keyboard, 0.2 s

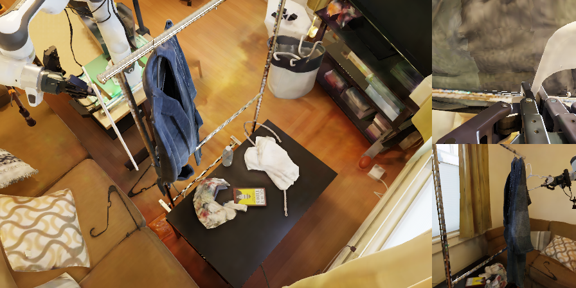R -399 900 653, 95 29 -8, 28 -95 -13, 7. Camera 1827, 0 89 46, 100 0 0

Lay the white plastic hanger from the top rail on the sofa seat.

> a5 f30 s2 i4 e2 j4 x7
